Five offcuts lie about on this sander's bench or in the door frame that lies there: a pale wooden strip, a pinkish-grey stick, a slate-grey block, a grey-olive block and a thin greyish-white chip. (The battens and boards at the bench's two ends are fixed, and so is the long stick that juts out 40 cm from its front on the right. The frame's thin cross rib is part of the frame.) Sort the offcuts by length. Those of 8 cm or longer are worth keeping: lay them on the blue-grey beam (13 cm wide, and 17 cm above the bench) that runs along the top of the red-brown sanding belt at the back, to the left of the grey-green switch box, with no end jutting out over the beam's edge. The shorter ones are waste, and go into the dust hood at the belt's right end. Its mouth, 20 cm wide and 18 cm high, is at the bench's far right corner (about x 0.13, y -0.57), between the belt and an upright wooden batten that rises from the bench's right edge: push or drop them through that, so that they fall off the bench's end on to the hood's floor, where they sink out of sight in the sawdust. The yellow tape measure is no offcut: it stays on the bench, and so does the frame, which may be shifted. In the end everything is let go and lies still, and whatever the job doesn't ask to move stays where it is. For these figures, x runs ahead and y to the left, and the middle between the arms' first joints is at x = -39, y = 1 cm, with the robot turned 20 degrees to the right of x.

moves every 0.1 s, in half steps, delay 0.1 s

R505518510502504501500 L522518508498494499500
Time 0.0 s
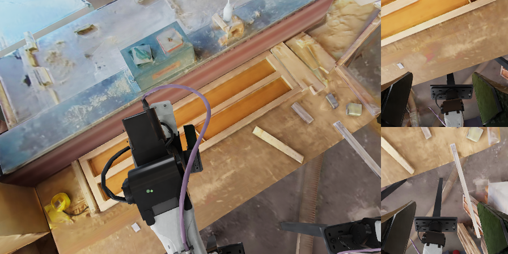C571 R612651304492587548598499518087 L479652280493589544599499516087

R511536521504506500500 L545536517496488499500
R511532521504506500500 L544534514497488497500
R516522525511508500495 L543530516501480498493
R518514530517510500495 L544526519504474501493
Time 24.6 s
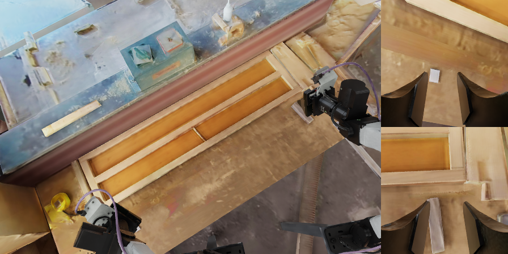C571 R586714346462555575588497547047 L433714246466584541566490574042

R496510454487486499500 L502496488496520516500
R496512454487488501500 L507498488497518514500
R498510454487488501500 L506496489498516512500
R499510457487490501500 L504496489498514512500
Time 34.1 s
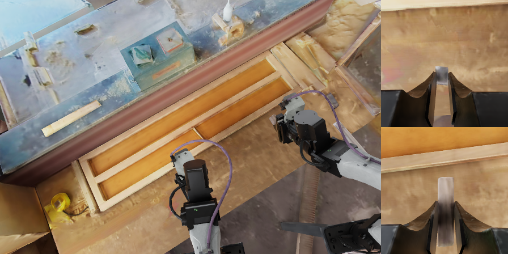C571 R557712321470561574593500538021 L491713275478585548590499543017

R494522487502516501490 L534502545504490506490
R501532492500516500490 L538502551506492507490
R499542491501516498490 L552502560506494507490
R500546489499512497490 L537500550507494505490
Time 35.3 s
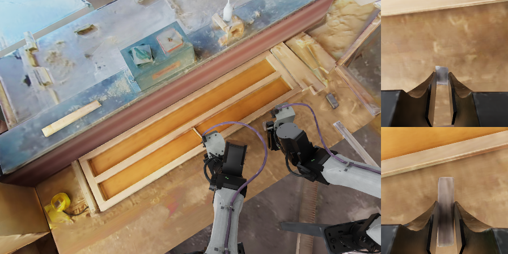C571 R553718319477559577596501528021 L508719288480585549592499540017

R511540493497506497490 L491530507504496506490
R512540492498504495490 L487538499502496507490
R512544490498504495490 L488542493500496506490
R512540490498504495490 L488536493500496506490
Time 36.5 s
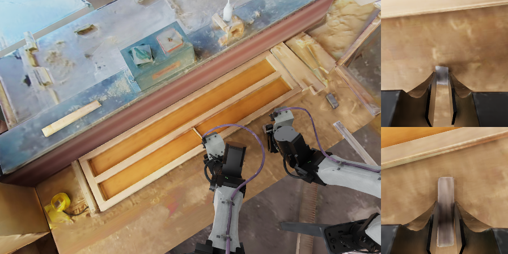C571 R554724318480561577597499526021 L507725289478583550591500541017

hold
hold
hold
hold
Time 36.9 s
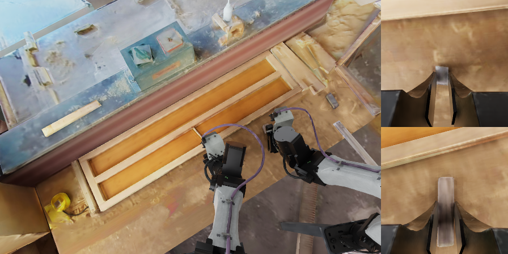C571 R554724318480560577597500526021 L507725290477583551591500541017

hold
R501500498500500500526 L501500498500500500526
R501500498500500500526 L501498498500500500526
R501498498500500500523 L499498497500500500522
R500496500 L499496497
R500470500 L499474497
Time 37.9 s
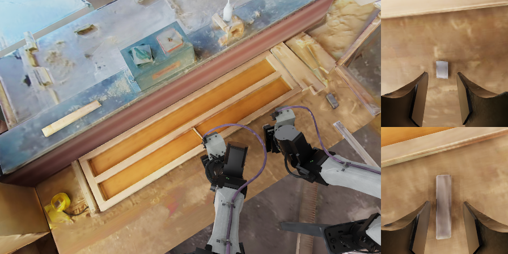C571 R557717320481562577597500524046 L510719290477582553592500539041

R581452539485488494500 L552442532515504506500
R574486524480482490500 L548460527511502506500
R544492508483480494500 L529472520507498505500
R539482517487480495500 L533478525507498505500
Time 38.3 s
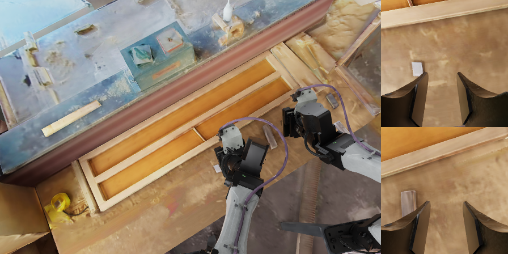C571 R571714327485566574598499521046 L519713295479577560594499535041

R541476526488480498500 L541484528509500505500
R559476537488480498500 L556482538512502507500
R543482527490484498500 L541482533511500504500
R542494520486480497500 L543476540514498503500
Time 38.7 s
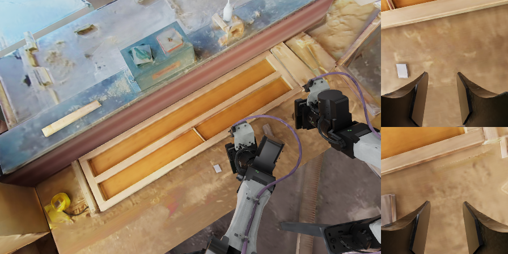C571 R581711333484568571598499522046 L526714297478575562595502532041

R544500519482480496500 L549474546518500503500
R557496530482480496500 L563472554521502501500
R547492522486484497500 L548476542517502500500
R544494519485482499500 L547476546517500500500
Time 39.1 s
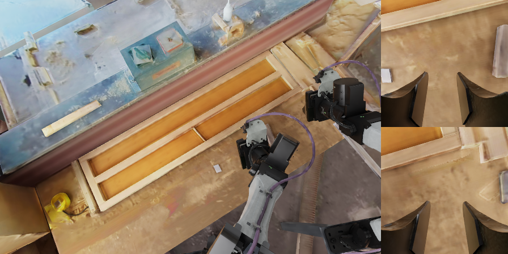C571 R591712338485572567597499524046 L534713301477572566595503530041

R546496520484480498500 L553476548519500501500
R556496528484480498500 L568480553521502501500
R544496519485482499500 L552480543517502500500
R542502514485482501500 L546482543517500500500
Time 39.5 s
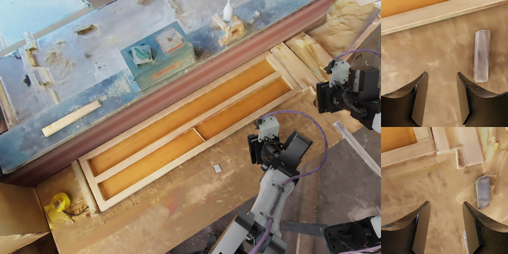C571 R601712344485576564597498526046 L542714306478568570596503527041

R536506512485480501500 L541484543517500500500
R539508517485482501500 L545488545517500500500
R542506514485484501500 L545490539515502499500
R526502505489484502500 L534484534513500499500
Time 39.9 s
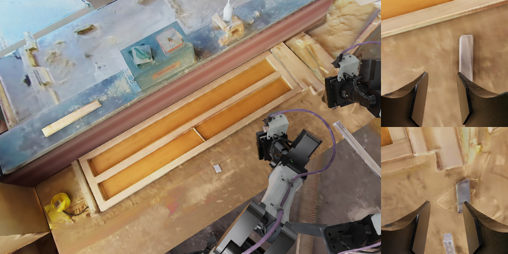C571 R610714349485579559596497528046 L549716310478564574597503526041

R515504501490484505500 L528484532513500499500
R510506497490486505500 L525486529513500499500
R508508501490486505500 L524490526511500500500
R508506501492488503500 L522490526511500500500
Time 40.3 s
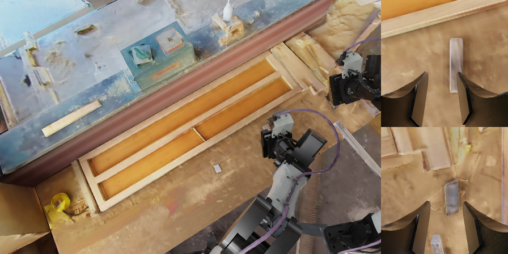C571 R613716350484581557595498530046 L552717312478562576597503526041

R506504500492488503500 L521488525511500500500
R506502500492488503500 L521488525511500500500
R507500503494490504500 L521488525509502499500
R506500500493490506500 L519488524509502499500
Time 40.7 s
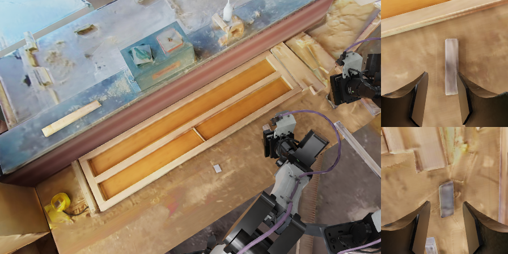C571 R615717351484582555595497531046 L554718313478560577597503525041

R501498496493490506500 L516484521507500498500
R497496497493490506500 L512482519506500500500
R495494496495490507500 L511482517506500500500
R493492495495490507500 L509484516
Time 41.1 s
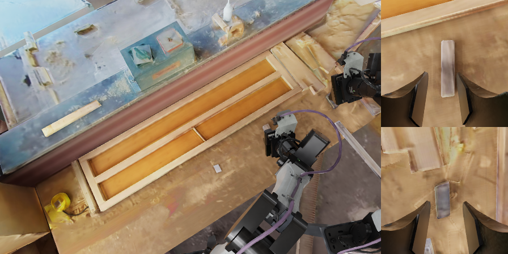C571 R616718351484582555595497531046 L554718314479559578597502526041

R493492495495490507500 L508486514
R495492496496490505500 L508488512
R496494494496492505500 L503492508
R497500492495496502500 L500496504
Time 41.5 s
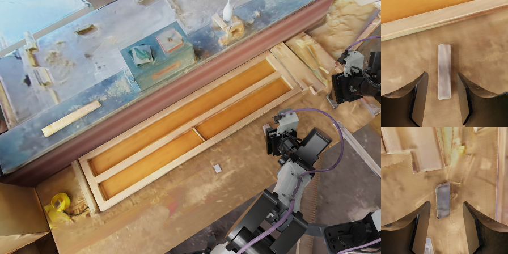C571 R616717352482582554594499534046 L555716315478558579597501526041

R497502492
R497502497
hold
hold
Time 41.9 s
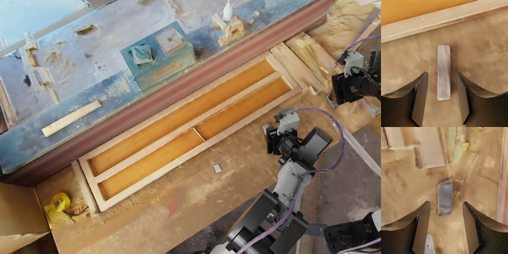C571 R615717350480583552594501535046 L555716315478557579597501525041

hold
R500514500 L502514501
R498524499 L504524501
R496532499 L504530501500502500500
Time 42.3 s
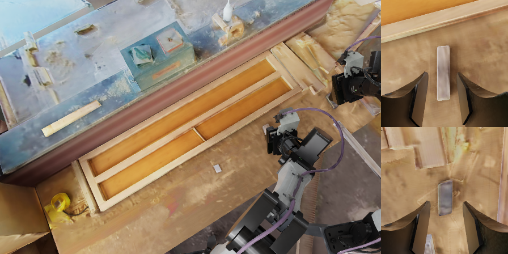C571 R615718350480583551594501535046 L556717316478557579597501525041

R496530499 L501522498
R499530497 L499518497
R498530499 L496522494
R500530500 L493530491
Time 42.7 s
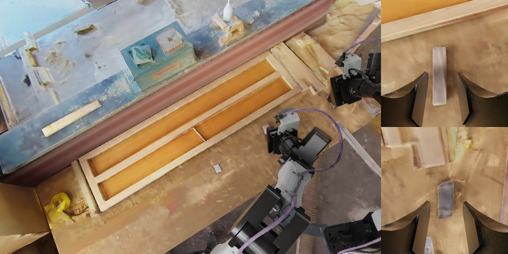C571 R615720350480584551594501535046 L557718317479556580597500525041

R498532499 L492536488
R498532499 L490538486495500502500
R497530501 L489536485
R500524500 L489530485
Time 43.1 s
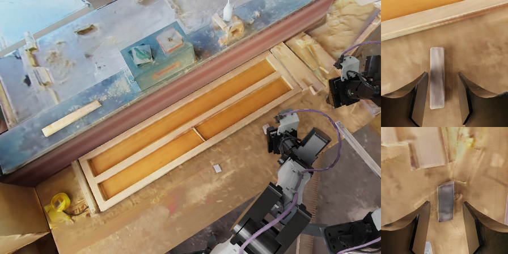C571 R615724350480584551594501535046 L557721318480556580597500525041

R500518500 L489524485
R498514499 L490520486
R498512499 L489520485
R498512499 L489520485495500502500
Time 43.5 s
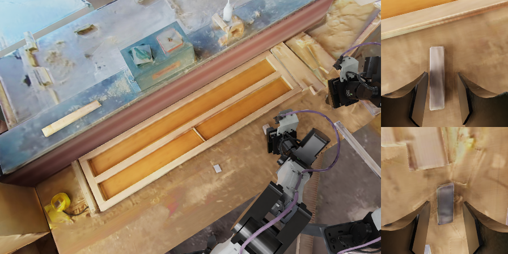C571 R615724350480584551594501535046 L557722318480556580597500525041

R499514497 L490516486
R501510498 L497508492
R502506501 L500504496
hold
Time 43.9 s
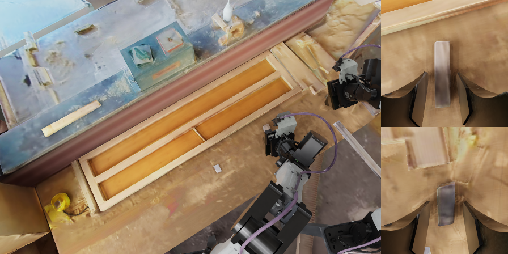C571 R615726350480583551594501535046 L556724316479557579597502525041

hold
hold
hold
R501502498500502500460 L503500499498500499460
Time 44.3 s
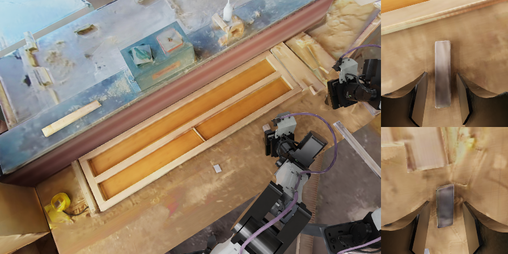C571 R615726350480583552594500535046 L556724316479557579597502525041

R501504498500502500460 L503500499498500499460
R501504498500502500471 L503500499498500499476
R501504498498502499478 L503500499498502499480
R501504496497502501478 L502500501500502500480
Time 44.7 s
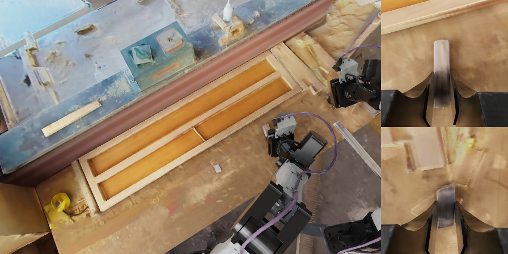C571 R615726350480582553594500535023 L556724316479557579597501525020

R501504496497502501478 L503500499500502500480
R501496496 L500494500
R499488497 L500490500
R500466496 L500468500
R500446496 L500446500
R500418496 L500418500
R500392500 L502392501
R500396504 L508400507
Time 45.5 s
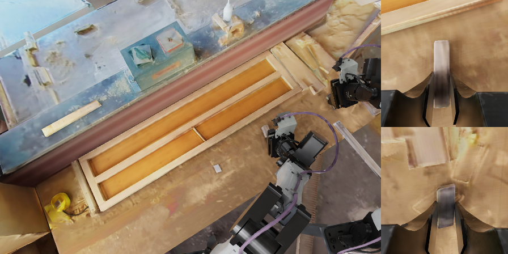C571 R615724349480585549594502535023 L555720315478559578597504525021

R500410504507502498490 L506424507504500495490
R501432498506502500490 L501456503
R501446498 L500470500
R501448503 L503468503
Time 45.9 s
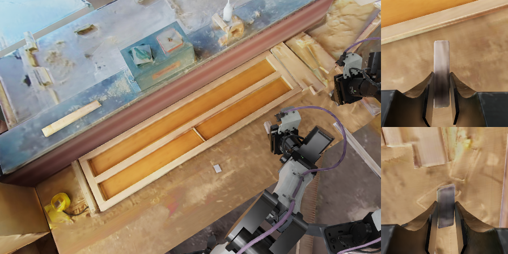C571 R615719349480584550594502535023 L555715315478559578597504525021

R500446504506502500490 L506464507506500496490
R502448507509500499490 L505464508507500494490
R501458509507500498490 L506468507507500494490
R500480504 L504480506
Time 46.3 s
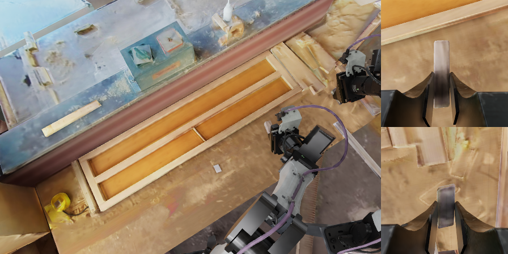C571 R615712350480583553594501534023 L556712315479558579597502525021

L501492503
R501512496
R501512496
R501510498
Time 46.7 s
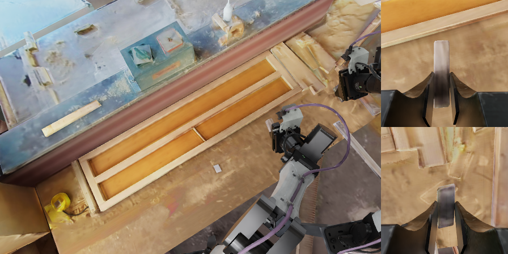C571 R616711350481583553594500534023 L556710316479557579597501525021

R498510499
R500510500
R500510500
R500508500
R500508500
R500508500
R500508500
R500508500
R500508500
R500508500
R500508500
R500506500
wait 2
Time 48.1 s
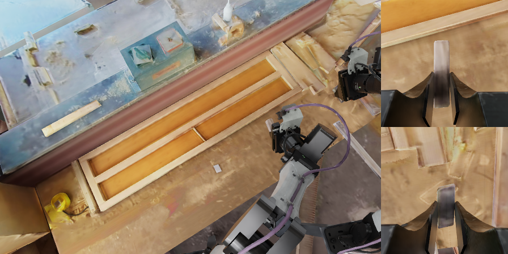C571 R616712350481583552594500534023 L556710316479557579597501524021

hold
R496498516508504501490 L471492502
R493496529513510501490 L445482505499498502490
R492496531515510501490 L447480504
R490498537516512502490 L433466513502496501490
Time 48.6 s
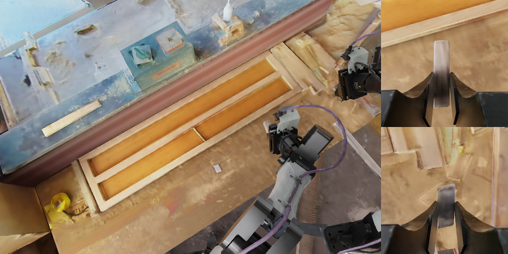C571 R616712352482582554594499533023 L552710315479559578597502525021

R488498543519514501490 L429464512502496501490
R489500547521516501490 L417466509
R490502537516514502490 L437472508
R491500540519514501490 L439472509502500501490
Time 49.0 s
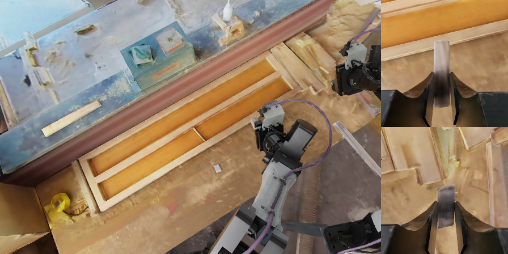C571 R613711357484577561596497528023 L539704317476558578596501529021

R494496545521516501490 L436472510
R491496552525518501490 L419468510501500503490
R492496544521516501490 L438472511
R492494544523516502490 L441470510502502501490
